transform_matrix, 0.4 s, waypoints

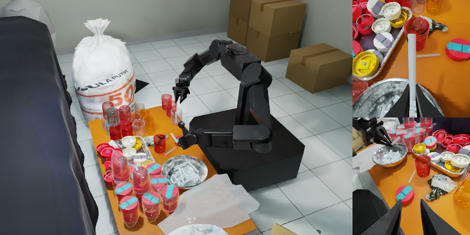R 319 -121 217, 51 75 -43, 77 -62 -15, 27. L 431 197 156, 36 -63 -69, -90 -43 -8, 8. Camera 920 1478 1268, -28 -77 -56, -94 35 0
right matrix: 0.378 0.773 0.509 0.319 0.256 -0.616 0.745 -0.121 0.890 -0.151 -0.431 0.217; gripper: 0.027
left matrix: 0.244 -0.899 0.364 0.431 -0.648 -0.430 -0.628 0.197 0.721 -0.083 -0.688 0.156; gripper: 0.008

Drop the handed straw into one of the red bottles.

right matrix: 0.434 0.767 0.472 0.324 0.184 -0.589 0.787 -0.070 0.882 -0.255 -0.397 0.235; gripper: 0.028
left matrix: 0.120 -0.863 0.491 0.378 -0.279 -0.504 -0.817 0.095 0.953 -0.039 -0.301 0.157; gripper: 0.007
